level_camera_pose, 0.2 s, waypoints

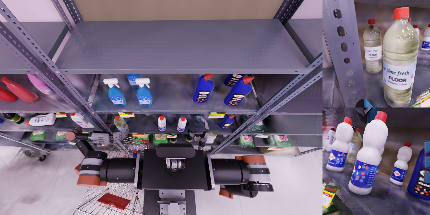R 221 1083 445, -83 10 55, -55 -33 -76, 115, tips -101 -42 147, -146 -177 140, -118 -196 137, -90 -213 135. L -424 1096 438, 4 35 94, 94 -33 8, 144, tips -104 36 147, -156 203 128, -127 221 126, -95 234 127. Camera 1227, -2 86 50, 100 2 0
R555771361417510555445467424115t500500500i500500500m500500500r500500500 L394774360504535594594467508144t500500500i500500500m500500500r500500500

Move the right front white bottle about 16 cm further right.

R550770363413508549451465420119i499499500m499499500r499499500
